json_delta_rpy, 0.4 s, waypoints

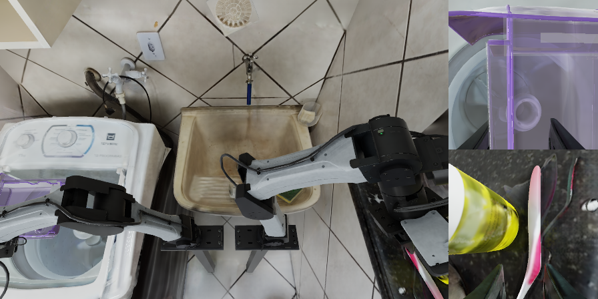R -96 -343 50, -48 -48 -74, -24 88 -41, 31. L -24 622 -171, 27 51 -81, 95 0 32, 40. Camera -186 -6 511, 54 2 -84, 0 -100 -3

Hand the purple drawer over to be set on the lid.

{"right": {"position": {"x": -5.8, "y": 0.2, "z": -2.5}, "rotation": {"roll": 0.2, "pitch": 1.2, "yaw": -1.7}}, "left": {"position": {"x": 4.0, "y": -4.3, "z": -13.7}, "rotation": {"roll": -1.4, "pitch": -0.9, "yaw": -1.7}, "grip": 0.41}}
